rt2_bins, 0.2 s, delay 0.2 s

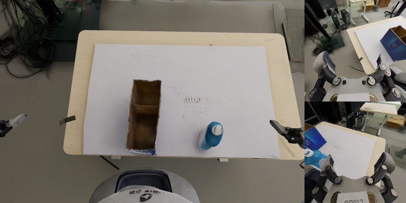R 364 -416 237, 88 38 -28, 40 -92 3, 126. L 350 415 274, 86 -34 -37, -35 -94 4, 126. Camera 175 -7 882, 31 1 -95, 3 -100 0

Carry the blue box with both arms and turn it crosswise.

0 138 164 130 115 140 159 46 122 100 132 141 171 140 0
